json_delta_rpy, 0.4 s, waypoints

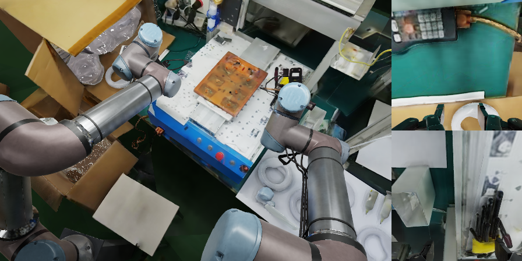R 752 -320 227, 59 -23 -77, 35 94 -1, 83. L 760 306 134, 16 34 -93, -90 43 1, 49. Camera 186 -100 994, 39 11 -91, 28 -96 0

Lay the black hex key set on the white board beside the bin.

{"right": {"position": {"x": 64.8, "y": 24.9, "z": -8.7}, "rotation": {"roll": -0.3, "pitch": -2.5, "yaw": 0.9}, "grip": 0.94}}
